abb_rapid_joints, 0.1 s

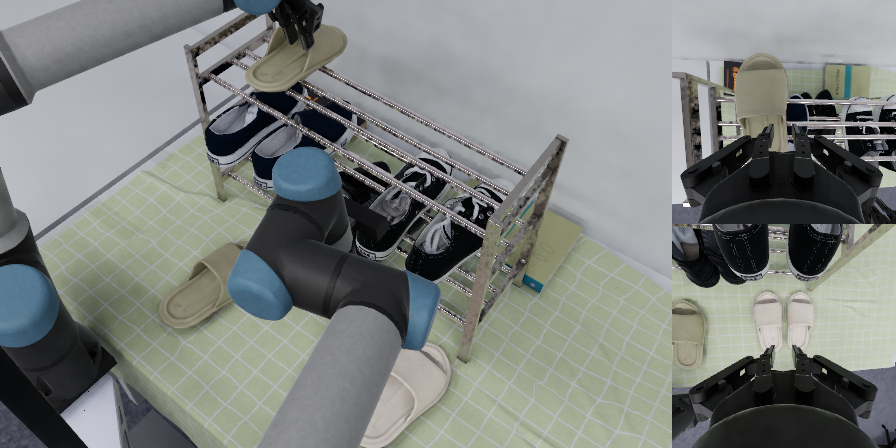R joints -164 -111 125 -107 -99 16, 303 -109 261, 10 -13 -99, 0 -99 13, 28. L joints -197 -81 77 -97 -91 -19, 614 239 413, 18 -8 -98, 1 -100 8, 29. Camera -90 -412 1065, 49 40 -78, 63 -78 0
T_ROB_R: MoveAbsJ [-163.8,-110.6,124.9,-107.5,-98.6,15.5], vmax, fine, tool0;
T_ROB_R: g_MoveTo 28.2;
T_ROB_L: MoveAbsJ [-197.4,-81.1,77.2,-97.1,-91.2,-18.7], vmax, fine, tool0;
T_ROB_L: g_MoveTo 29.5;

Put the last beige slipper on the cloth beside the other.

T_ROB_R: g_MoveTo 28.3;
T_ROB_L: MoveAbsJ [-197.5,-80.8,79.5,-99.7,-91.3,-18.4], vmax, fine, tool0;
T_ROB_L: g_MoveTo 29.6;
